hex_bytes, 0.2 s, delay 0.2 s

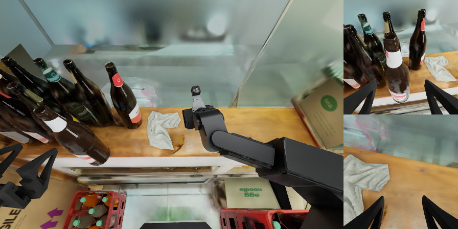R 94 452 314, -8 76 65, 98 -7 20, 58. L -287 284 100, 7 35 94, 99 7 -10, 74. Base. Camera 571, 1 82 57, 100 -1 0

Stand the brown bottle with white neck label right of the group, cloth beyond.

8567498E382979F80277C8007E48107FB80E7D6444800800800
